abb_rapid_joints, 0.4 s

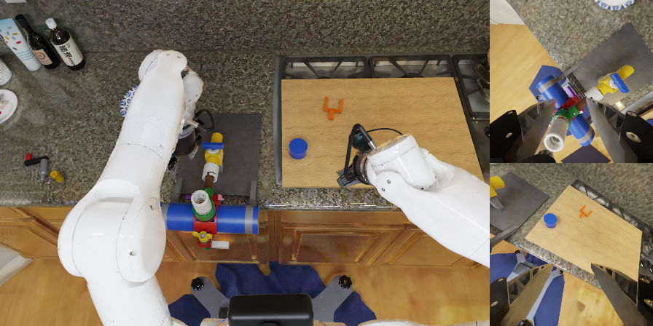R joints 85 -37 -58 -122 155 59 -41, 414 -220 236, 51 -1 -86, 40 -89 24, 63. L joints 116 89 -98 -75 108 33 81, 442 210 214, -2 15 -99, 75 -65 -11, 53. Camera -12 0 1031, 49 6 -87, 0 -100 -7
T_ROB_R: MoveAbsJ [84.5,-36.7,-58.5,-122.2,155.3,59.2,-40.7], vmax, fine, tool0;
T_ROB_R: g_MoveTo 63.2;
T_ROB_L: MoveAbsJ [115.8,88.7,-97.6,-75.0,107.8,33.0,80.8], vmax, fine, tool0;
T_ROB_L: g_MoveTo 52.6;

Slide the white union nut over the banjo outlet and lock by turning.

T_ROB_R: MoveAbsJ [89.4,-32.4,-67.6,-118.0,147.2,59.2,-33.8], vmax, fine, tool0;
T_ROB_L: MoveAbsJ [116.2,93.2,-99.0,-74.9,109.7,37.2,79.3], vmax, fine, tool0;
T_ROB_L: g_MoveTo 52.5;
